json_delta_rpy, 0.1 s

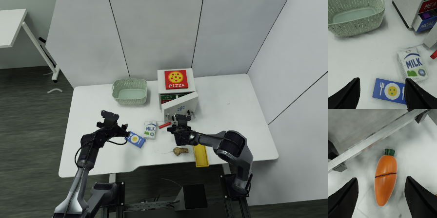R 312 -73 50, 55 -11 -83, -22 -98 -2, 54. L 278 229 226, 61 -26 -75, -40 -92 0, 51. Camera -99 32 1038, 48 -1 -88, -7 -100 -2

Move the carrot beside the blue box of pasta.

{"right": {"position": {"x": 4.9, "y": -1.8, "z": -7.8}, "rotation": {"roll": -0.1, "pitch": 0.0, "yaw": 0.8}, "grip": 0.55}, "left": {"grip": 0.50}}
